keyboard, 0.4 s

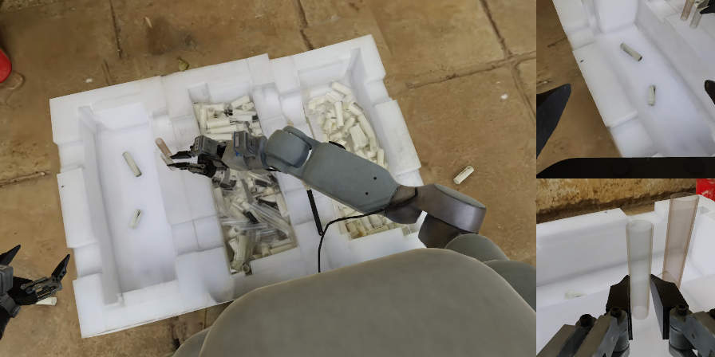R -234 949 313, -94 35 3, 3 0 100, 17. L -442 823 87, 15 61 78, 98 -1 -18, 101. Camera 1185, 0 96 27, 100 0 0

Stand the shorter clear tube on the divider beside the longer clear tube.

R> a1 f3 x17
